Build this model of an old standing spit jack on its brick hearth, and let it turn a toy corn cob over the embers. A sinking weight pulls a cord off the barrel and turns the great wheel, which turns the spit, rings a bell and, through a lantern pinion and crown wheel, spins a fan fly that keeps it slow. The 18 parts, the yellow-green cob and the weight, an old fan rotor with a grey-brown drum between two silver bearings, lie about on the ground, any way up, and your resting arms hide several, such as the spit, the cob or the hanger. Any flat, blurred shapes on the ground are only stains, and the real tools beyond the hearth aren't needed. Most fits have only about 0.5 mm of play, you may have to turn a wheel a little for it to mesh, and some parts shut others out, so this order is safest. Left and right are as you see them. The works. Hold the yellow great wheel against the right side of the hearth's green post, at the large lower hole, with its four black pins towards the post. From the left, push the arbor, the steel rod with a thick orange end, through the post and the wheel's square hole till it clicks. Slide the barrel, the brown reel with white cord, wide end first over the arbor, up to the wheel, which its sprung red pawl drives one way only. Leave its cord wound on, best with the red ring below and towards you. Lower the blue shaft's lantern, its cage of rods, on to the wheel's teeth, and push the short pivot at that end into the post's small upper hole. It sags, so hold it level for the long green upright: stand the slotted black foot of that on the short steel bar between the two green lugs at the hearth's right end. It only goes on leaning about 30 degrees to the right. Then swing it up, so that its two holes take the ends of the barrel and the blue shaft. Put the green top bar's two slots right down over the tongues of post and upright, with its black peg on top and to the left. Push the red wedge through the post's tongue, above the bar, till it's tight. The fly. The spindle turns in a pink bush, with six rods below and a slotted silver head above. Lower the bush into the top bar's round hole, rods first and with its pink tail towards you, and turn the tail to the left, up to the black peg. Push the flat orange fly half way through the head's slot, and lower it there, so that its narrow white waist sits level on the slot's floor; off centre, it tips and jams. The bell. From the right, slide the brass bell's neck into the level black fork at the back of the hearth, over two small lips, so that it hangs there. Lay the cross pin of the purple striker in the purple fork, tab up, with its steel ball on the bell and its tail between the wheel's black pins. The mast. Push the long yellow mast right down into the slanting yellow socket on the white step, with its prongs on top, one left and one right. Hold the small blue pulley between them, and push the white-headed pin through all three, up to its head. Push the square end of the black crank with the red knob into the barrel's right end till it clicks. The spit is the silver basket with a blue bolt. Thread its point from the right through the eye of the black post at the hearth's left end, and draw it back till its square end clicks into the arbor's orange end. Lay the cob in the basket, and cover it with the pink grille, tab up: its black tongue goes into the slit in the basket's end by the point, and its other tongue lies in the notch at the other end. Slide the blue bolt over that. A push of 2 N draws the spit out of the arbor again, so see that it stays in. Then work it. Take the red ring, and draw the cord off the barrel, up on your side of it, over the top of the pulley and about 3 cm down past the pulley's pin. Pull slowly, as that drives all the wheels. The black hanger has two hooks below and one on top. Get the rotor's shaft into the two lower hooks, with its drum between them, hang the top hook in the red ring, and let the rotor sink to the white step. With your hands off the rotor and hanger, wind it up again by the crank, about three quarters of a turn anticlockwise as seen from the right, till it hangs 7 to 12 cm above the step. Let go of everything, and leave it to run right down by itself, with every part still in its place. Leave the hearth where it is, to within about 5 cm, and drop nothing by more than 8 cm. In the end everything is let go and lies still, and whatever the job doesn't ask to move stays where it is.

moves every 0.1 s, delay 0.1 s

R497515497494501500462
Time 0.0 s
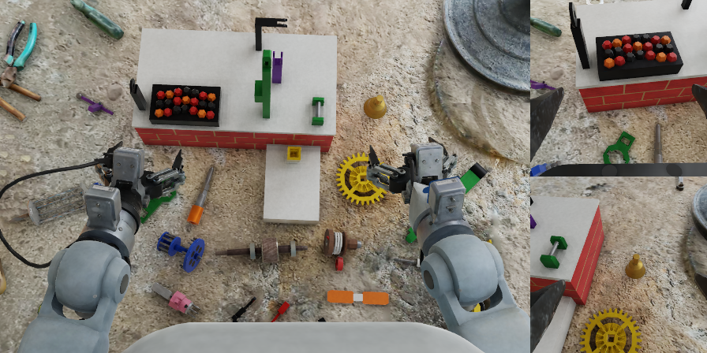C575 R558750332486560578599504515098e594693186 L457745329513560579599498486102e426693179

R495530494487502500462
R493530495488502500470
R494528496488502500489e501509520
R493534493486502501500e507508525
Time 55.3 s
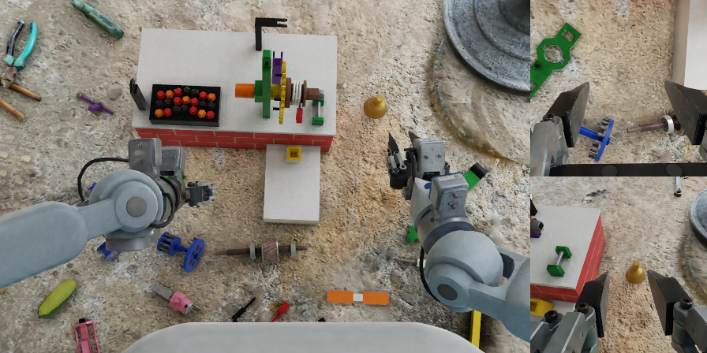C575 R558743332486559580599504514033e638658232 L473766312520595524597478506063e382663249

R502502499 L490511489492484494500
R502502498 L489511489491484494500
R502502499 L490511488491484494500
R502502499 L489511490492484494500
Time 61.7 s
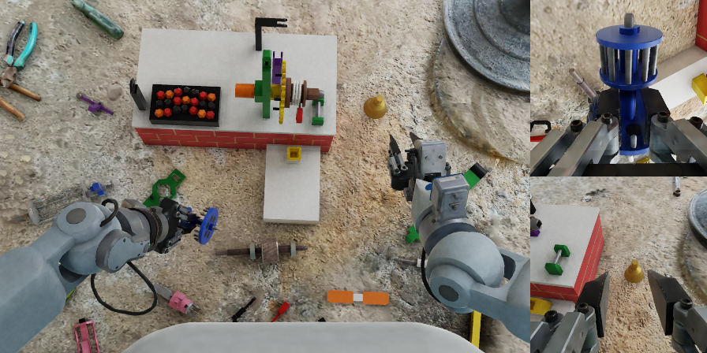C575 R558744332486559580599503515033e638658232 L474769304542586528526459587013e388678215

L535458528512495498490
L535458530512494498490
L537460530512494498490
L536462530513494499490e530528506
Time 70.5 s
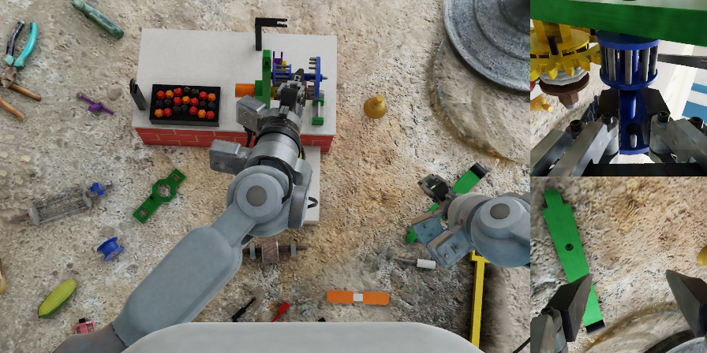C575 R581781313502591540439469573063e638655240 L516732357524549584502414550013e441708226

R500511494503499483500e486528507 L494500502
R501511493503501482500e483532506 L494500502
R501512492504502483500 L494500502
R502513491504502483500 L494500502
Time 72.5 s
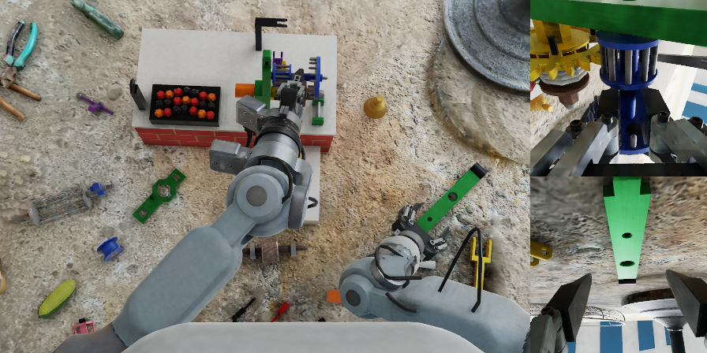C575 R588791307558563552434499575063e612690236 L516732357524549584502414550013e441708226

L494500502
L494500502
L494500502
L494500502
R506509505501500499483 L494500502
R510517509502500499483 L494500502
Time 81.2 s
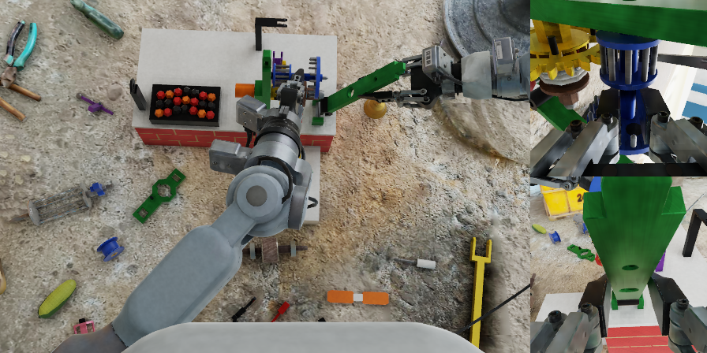C575 R540741350407536501502503600030e609678267 L516732357524549584502414550013e441708226

L494500502
L494500502
L494500502
L494500502
L494500502
L494500502
R499503500 L494500502
R497505500499500501490 L494500502
R496507500 L494500502
R496506500 L494500502
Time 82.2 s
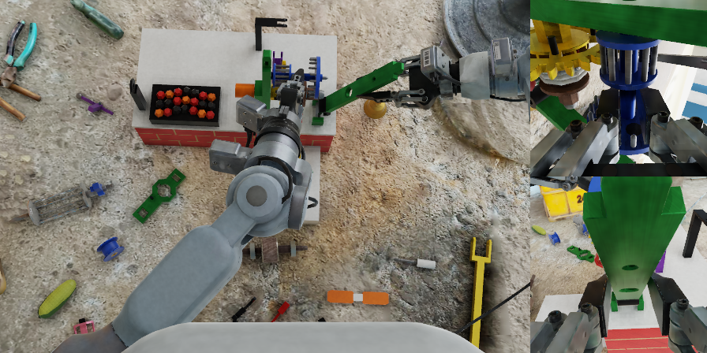C575 R539743350406535501502504600030e608678267 L516732357524549584502414550013e441708226

R497506500e502494505 L494500502
R497506500e503493506 L494500502
R498508500 L494500502
R497507501 L494500502
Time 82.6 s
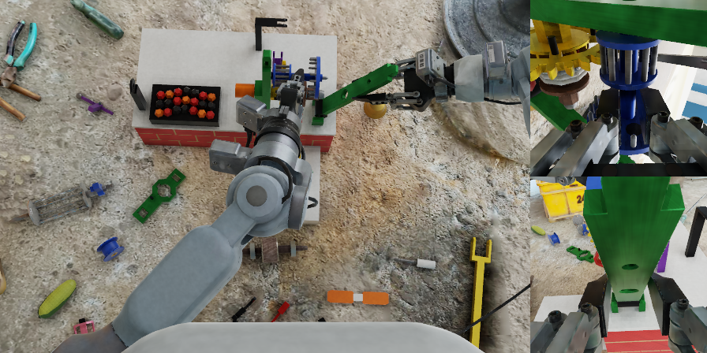C575 R538744350406535500502504600030e607677269 L516732357524549584502414550013e441708226

R497507500 L494500502
R497507500 L494500502
R498505500 L494500502
R499503500e502497502 L494500502
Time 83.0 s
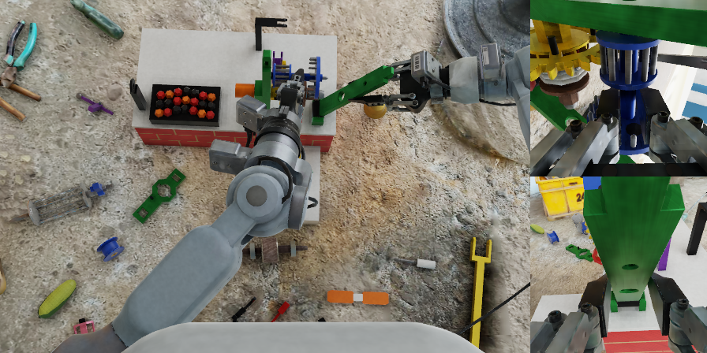C575 R537746350406535500502504600030e606677270 L516732357524549584502414550013e441708226

R500502500e502497502 L494500502
R500503500 L494500502
R500502500 L494500502
R500502500 L494500502
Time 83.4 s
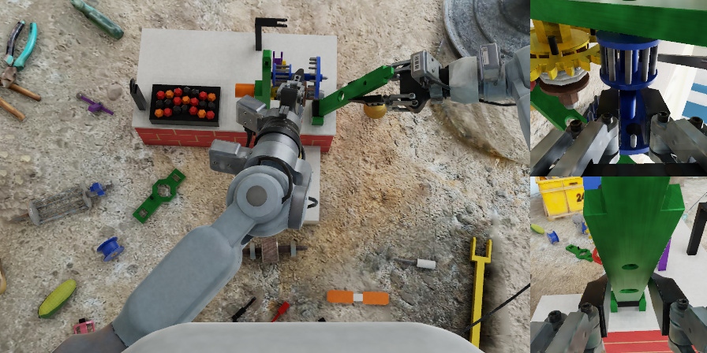C575 R537746350406535500502504600030e608676270 L516732357524549584502414550013e441708226

R500502500 L494500502
R500502500 L494500502
R500502500 L494500502
R497501500500500496490 L495500502
R495499500500500493490 L496500502
R494499500500500494490 L497500502500497500490
R494499500500500494490 L496500502
R494498500500500493490 L496501502
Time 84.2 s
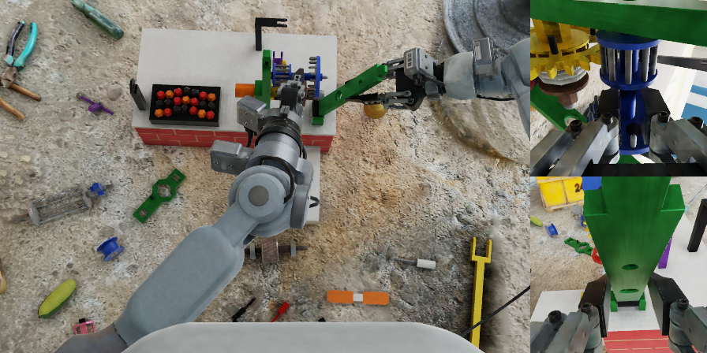C575 R535745350410543500502504600030e611674268 L516732357523549584501414551013e442708226

R494498500500500494490 L496501502
R494498500500499494490e509488502 L496501501
R494498500500499493490e509487503 L496501501
R495498500500499495490 L497501501
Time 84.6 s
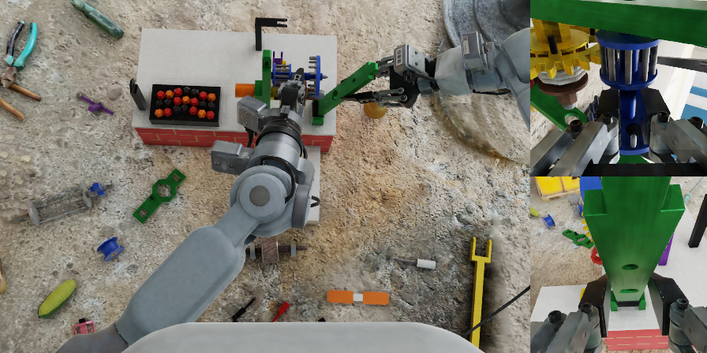C575 R533745350414551500502504600030e615671268 L516732357523549584501414551013e442708226

R494498500500500495490 L496501501
R493499500500500493490 L496501501
R492498500500499492490 L496501501
R493498500500499492490 L496501501
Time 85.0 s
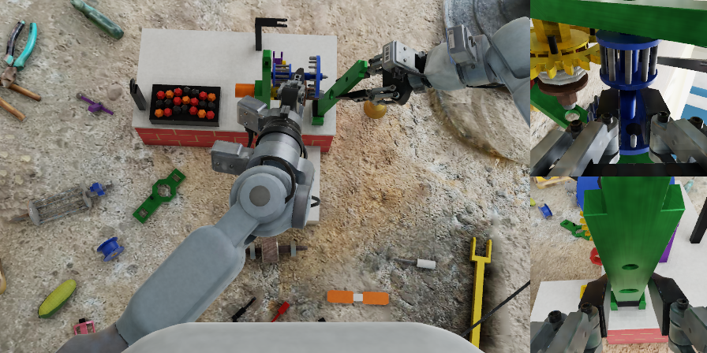C575 R531744351419558500503504600030e617668268 L516732357523549584501414551013e442708226

R493498500500500493490 L496501501
R493499500500500494490 L497501501
R495499500500499495490 L497501501
R496499500500499496490 L497501501
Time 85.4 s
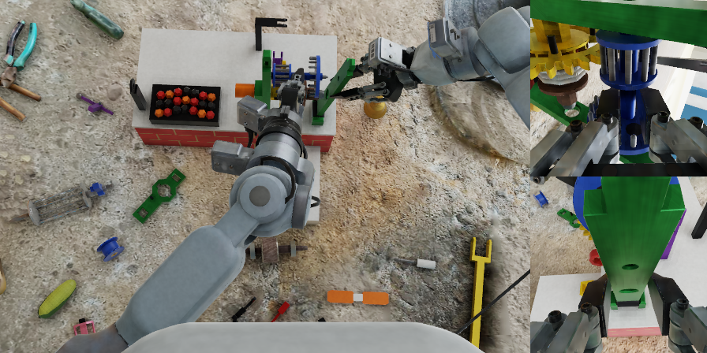C575 R529744351424566500503504600030e617666269 L516732357523549584501414550013e442708226

R496500500500500497490 L497501501
R496500500500500497490 L497501501
R497500500500500497490 L497501501
R497500500500499497490 L497501501
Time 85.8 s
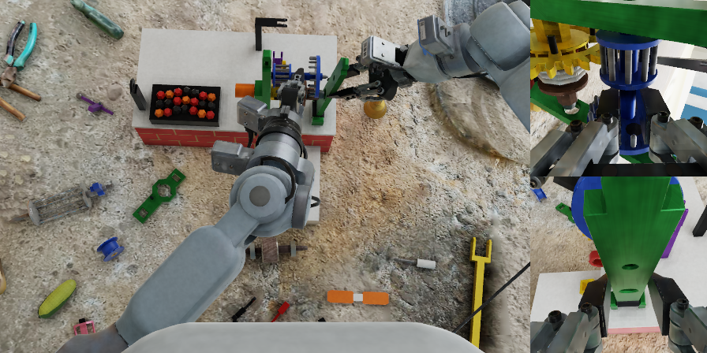C575 R528744351427568500503504600030e617665270 L516732357523549584501414550013e442708226

R497500500500499497490 L497501501
R496500500500500496490 L497501501
R496500500500500496490 L497501501
R497500500500499497490 L497501501
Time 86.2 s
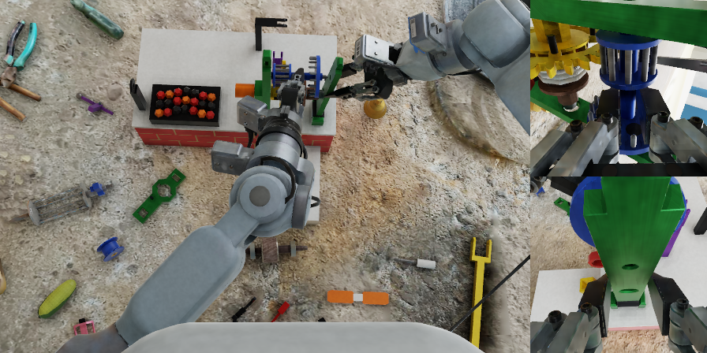C575 R527744351430572499503504600030e617665271 L516732357523549584501414550013e442708226

R497500500500499497490 L497501501
R497500500500500497490 L497501501
R497500500500500497490 L497501501
R496500500500500497490 L497501501
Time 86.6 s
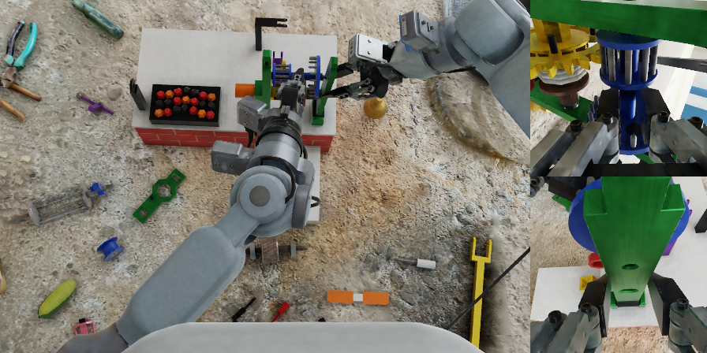C575 R526744351433575499504504600030e617664272 L516732357523549584501414550013e442708226

R496500500500500497490 L497500501
R496500500500499497490 L497500502
R495500500500499497490 L497500502
R495500500500499496490 L497500502
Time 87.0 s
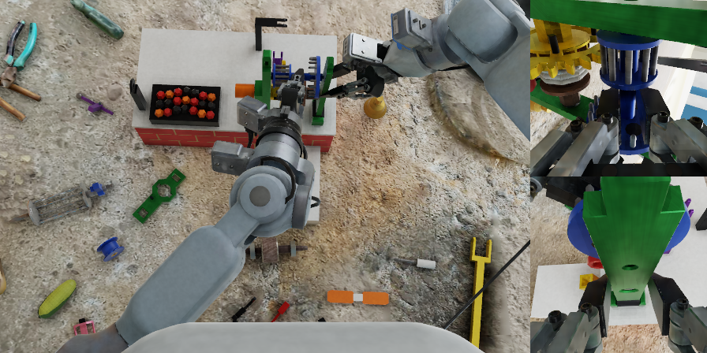C575 R525744351436577499504504600030e616664273 L516732357523549584501414551013e442708226

R497500500 L497500502
R497499500 L497500501
R497499500 L497500501
R497500500 L497500502
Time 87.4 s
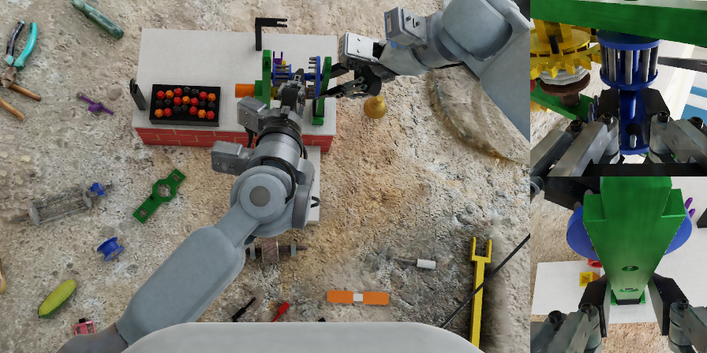C575 R525744351438578499504504600030e616663274 L516732357523549584501414551013e442708226

R497500500 L497500502
R497499500 L497500502
R497499500 L497500502
R497500500 L497500501
R498499500 L498500501
R500499500500500500490 L498500501
R499499500500500500514 L498500501500500500514
R499499500500500500509 L498500501500500500512
R499499500500500501507 L498500501500500500510
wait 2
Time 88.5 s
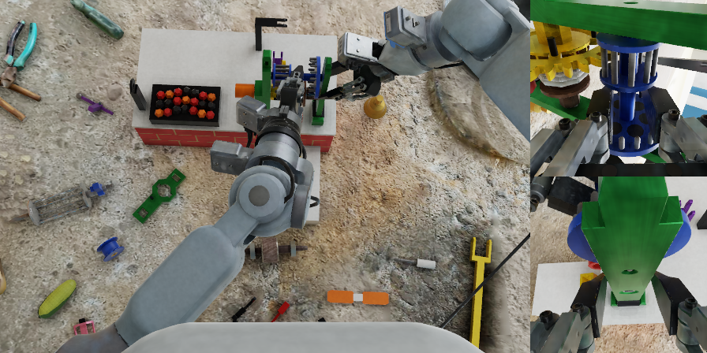C575 R524743351437578499504504600037e616663274 L516732357523549584501414551023e442708225

hold
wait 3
R505494500 L498496494
R510488499 L496492487
R517478500 L494482477
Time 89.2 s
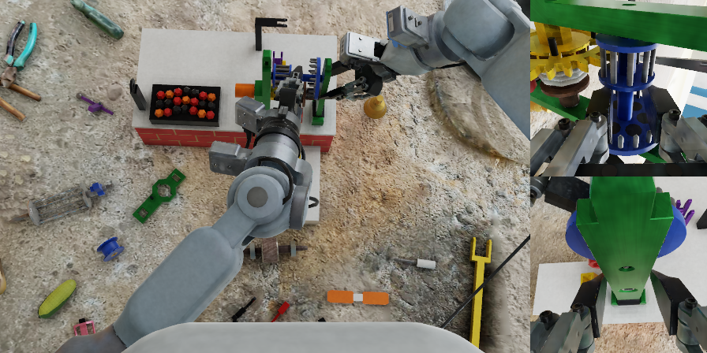C575 R528741350437578499504505600037e618661273 L514730354522550584501414551024e440708223

R521471500 L494473471
R514480501 L499480481e499500485
R504492501 L504491492e505501490
R497499499 L505501496
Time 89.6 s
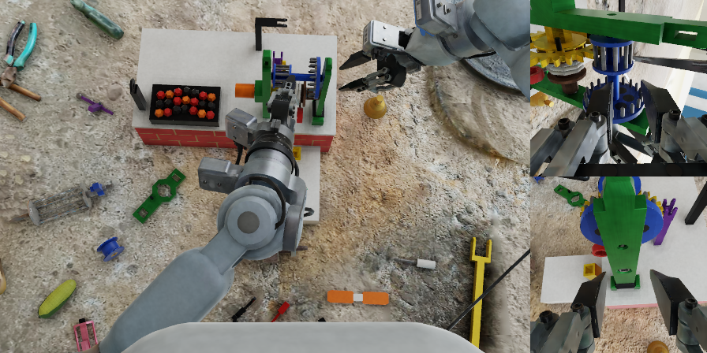C575 R532735351437578499504504600037e621659271 L512724348521549584501414550024e438707220

R498499499 L504500497
L505500497
L505500497
L505500497
L505500497
L505500497
L504500498
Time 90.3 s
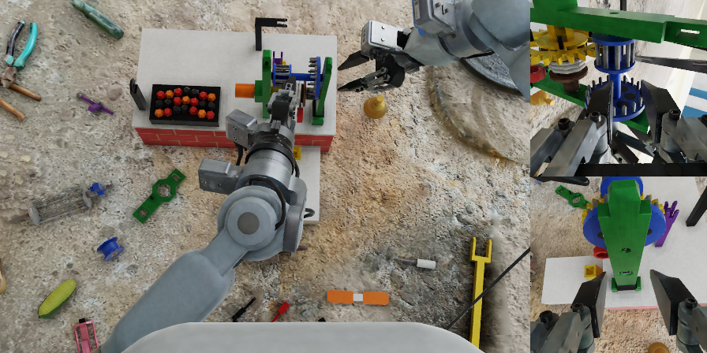C575 R532735351437578499504504600037e621659271 L512724348522549584501414550024e439707219

L502500499
hold
hold
hold
R505502496501508501500 L491510495502505506540
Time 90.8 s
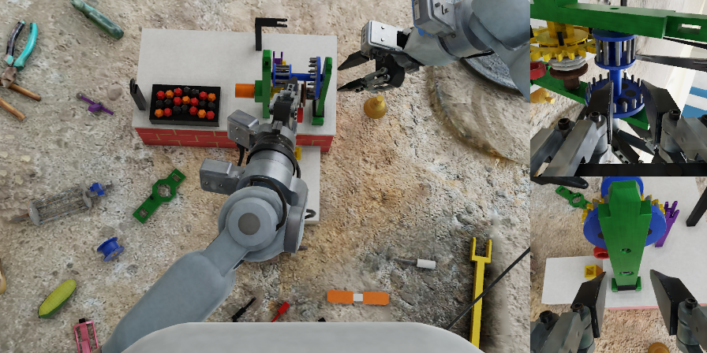C575 R532735351437578499504504600037e623659269 L513724348522549584501414550024e436707218

R510504492502516502500 L481519491504511511540
R513507485502518502500 L473525489505513513529
R510506484503518503500 L473523490506513513510
R510505485503518503500 L473523490505513514500e461484490
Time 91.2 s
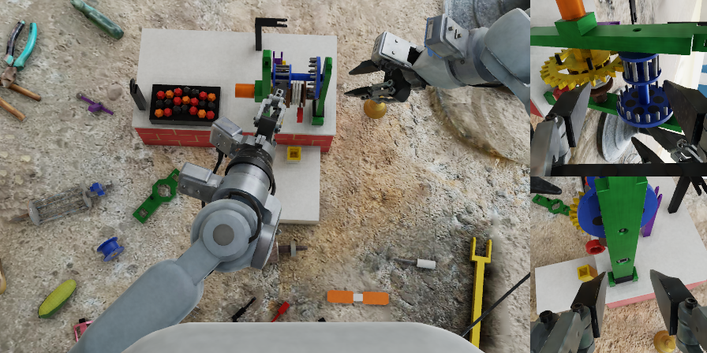C575 R536736349437575518529501596037e629659258 L505731344529548583524413542063e423703216

R511506484502518503500 L473524490505513514500e464483491
R510505484502518503500 L472525490505513514500
R510506484502518503500 L471527490505513514500
R510506484502518503500 L472526490505513514500
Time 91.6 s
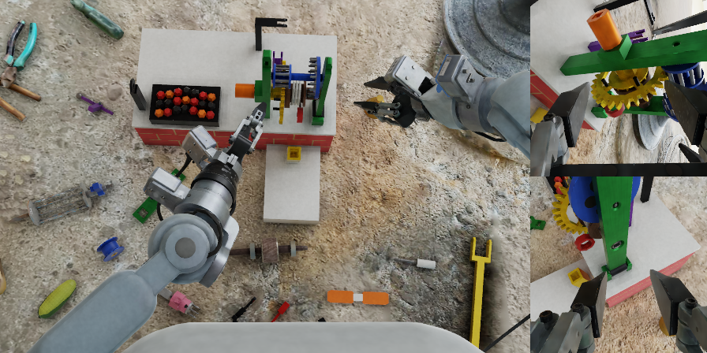C575 R542738345443571540557499582037e636658242 L495741339536548580550418527063e406694213

R511506484502518503500 L472527490505513514500
R511505485503518503500 L473526490505513514500
R510505485503518503500 L472527489505513514500
R510506485502518503500 L473526489505513514500
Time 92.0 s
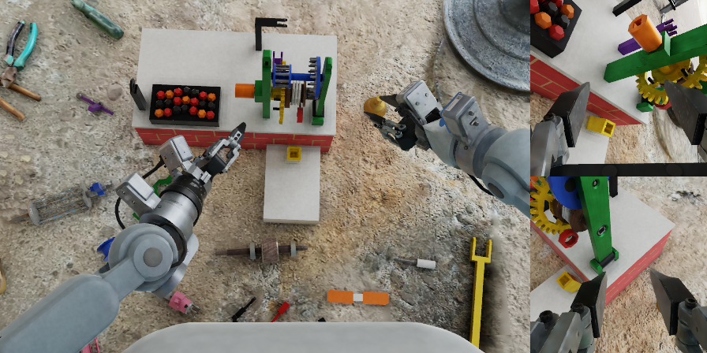C575 R548740341453567558577499564037e639657232 L486750334542550576569428509063e395685214

R510506485502518503500 L472527489504513514500
R511505485502518503500 L473526490504513513500
R511505485502519504500 L472525492505513514500e486485501
R511505486503519503500 L471526491505513514500e489487501
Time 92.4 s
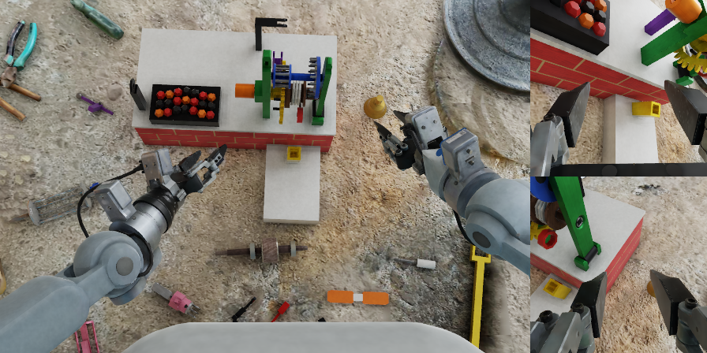C575 R553742337469563571592500540037e638659225 L477759330546554570582443490063e388678215

R510506485503518503500 L471526490505513513500
R510506485502518504500 L470527490505513514500
R511506486502519504500 L471526491505513514500
R505504491501511502500 L471525491505513514500
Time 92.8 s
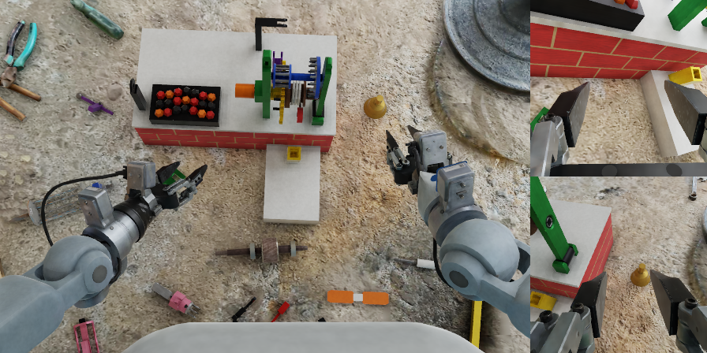C575 R558743333484559579598503518037e637662221 L469768325549558566587459472063e384674216

R500502496500503501500 L471525491505513514500
L471525491505513514500
L471525492505513513500
L481515496503507508500
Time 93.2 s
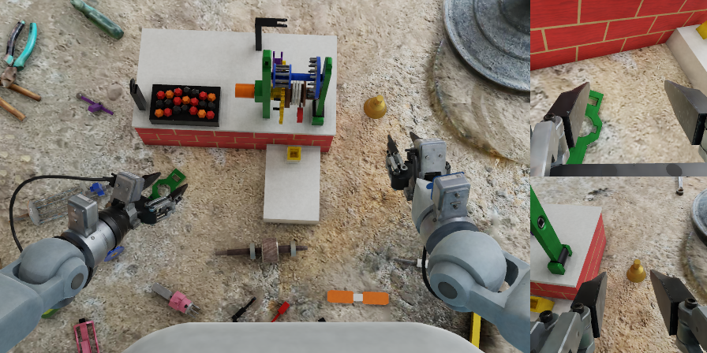C575 R558744332485559579599504516037e635665220 L458779319549563560585479452063e382671219

L482513497503506507500
L484513496504508508500
L480516495503508509500
L488509498502505505500
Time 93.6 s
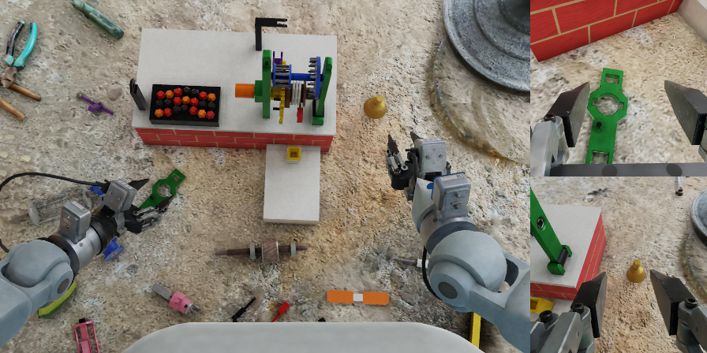C575 R558744332485559579599504515037e635665220 L454783317548566558582489444063e381670220

L490506499502504504500
L491506498502504504500
L490507498502504504500
L492506499501503504500
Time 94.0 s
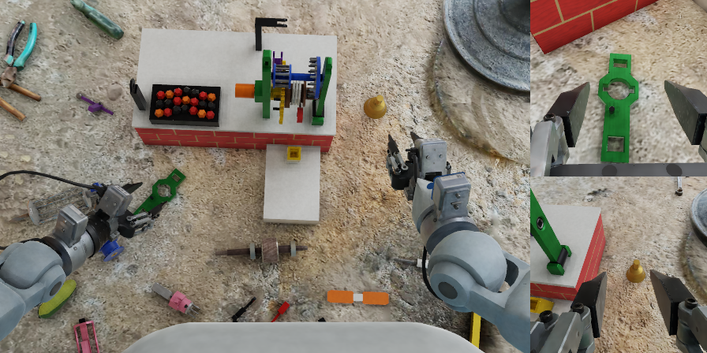C575 R558744332485559579599504515037e635665220 L451786316548567557579494439063e381670221

L492505500501503503500
L492505500501503503500
L491505499502503503500
L493505499502503503500
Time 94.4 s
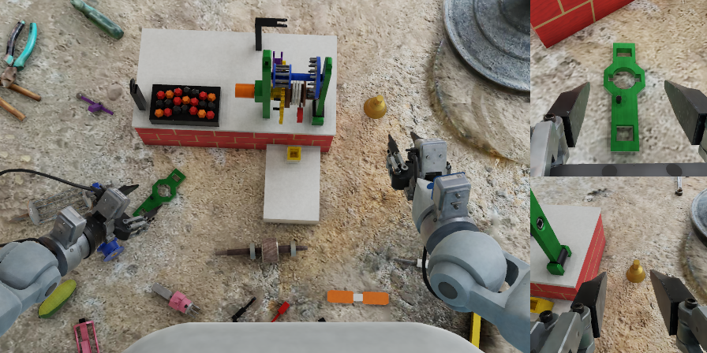C575 R558744332485559579599504515037e635665220 L449788315548568556577499436063e381670221

L495503500
L497501501
hold
hold
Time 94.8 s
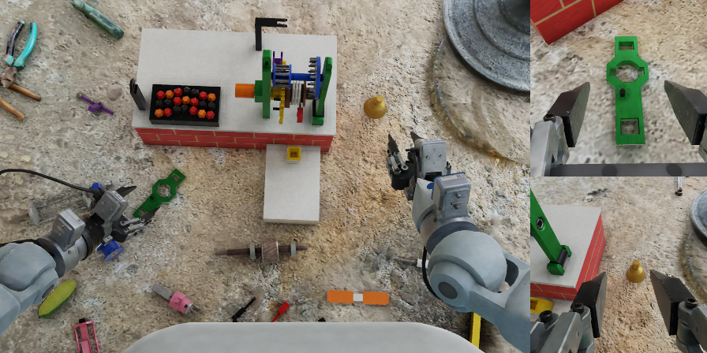C575 R558744332485559579599504515037e635665220 L447789315547568555576500435063e382670222

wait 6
L505509505494500505500
L510516508490500508500
L515508512493500506500
L511508509497500503500
L508509507
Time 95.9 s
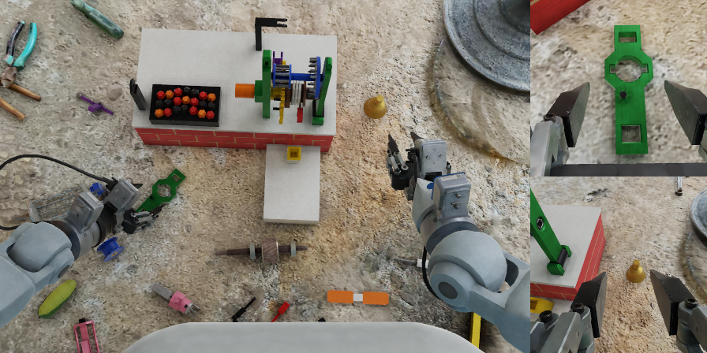C575 R558744332485559579599504515037e635665220 L451795318541578548576500435063e384674226

L506510505498500501500
L502507503
L502505505
L502506503
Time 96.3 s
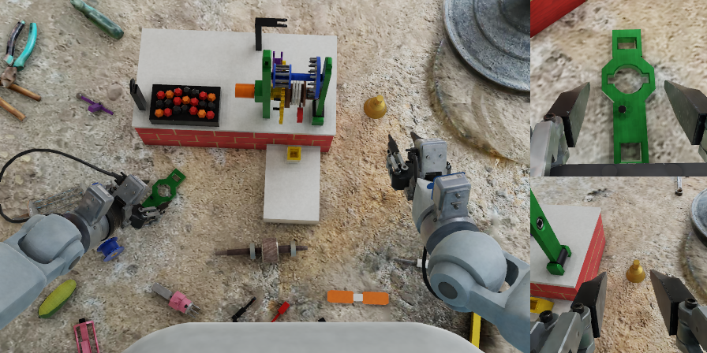C575 R558744332485559579599504515037e635665220 L452798320540579546576500435063e386676228

L504507503
L503506503
L503506503
L502504502
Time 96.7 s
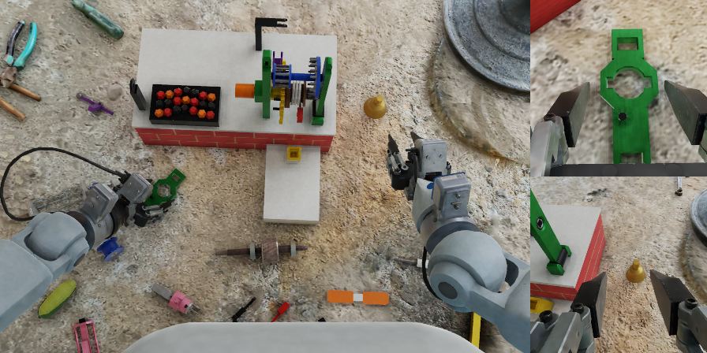C575 R558744332485559579599504515037e635665220 L454800321540579546576500435063e388678229

L501502501
hold
L501500500500500500460
L501500500500500500460
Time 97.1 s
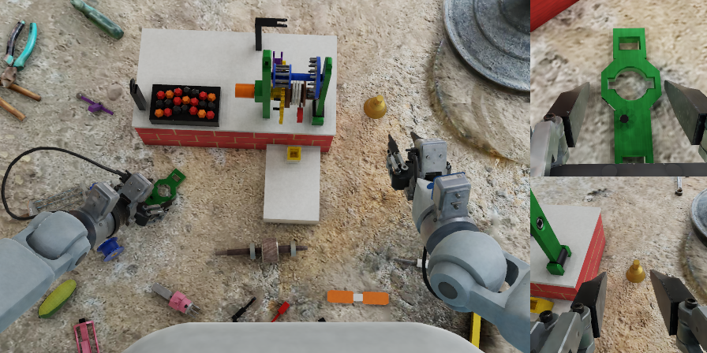C575 R558744332485559579599504515037e635665220 L454801321540579546576500435053e388678229

L501500500500500500460
L501500500500500500460
L501500501500500500460
L501499501500500500460
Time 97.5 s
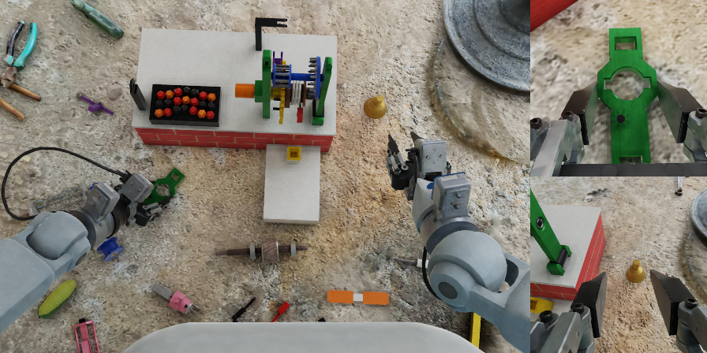C575 R558744332485559579599504515037e635665220 L454801321540579546576500435048e387677229

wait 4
L503476500
L505453501501501499490
L518441504502504497490
L530444503501506496490
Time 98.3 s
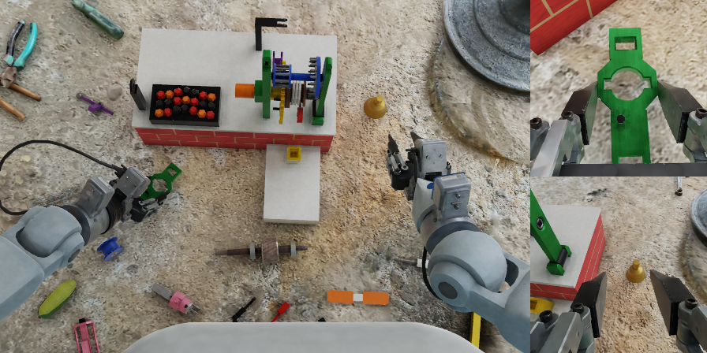C575 R558744332485559579599504515037e635665220 L456784321542579545574499433048e382671228

L536445503501508495490
L536445506502508495490
L535447508502508495490e496492503
L537448509502509495490e498496505
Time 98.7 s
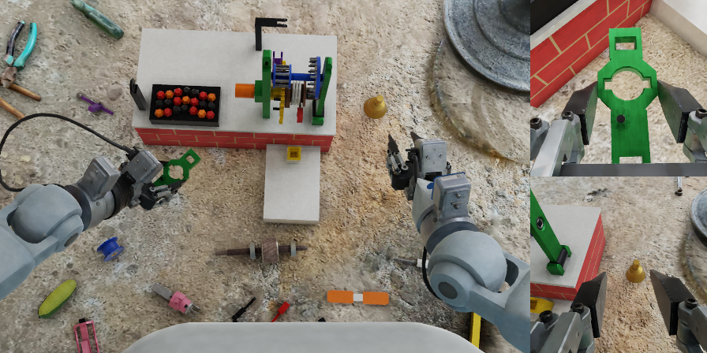C575 R558744332485559579599504515037e635665220 L470764323552575540565495425048e379665230

L535448511502510496490
L535448512502510496490
L535448514502510496490
L535449514502511497490
